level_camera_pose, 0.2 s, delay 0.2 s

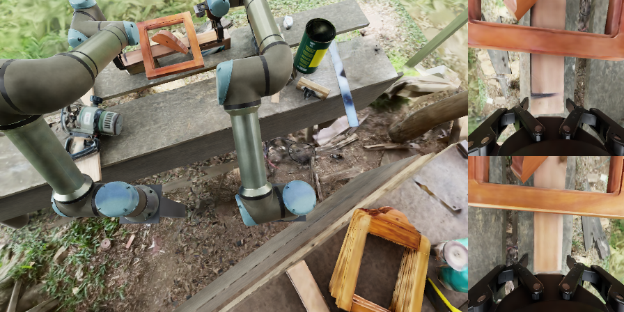R -73 898 872, 0 100 0, -33 0 94, 87. L -513 906 719, 0 100 -1, 33 -1 -94, 87. Camera 984, 1 96 28, 100 -1 0
R482725468500600500467500594087 L372727430500600499533499406087

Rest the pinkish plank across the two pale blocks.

R482721468500600500467500594088 L372724430500600499533499406088
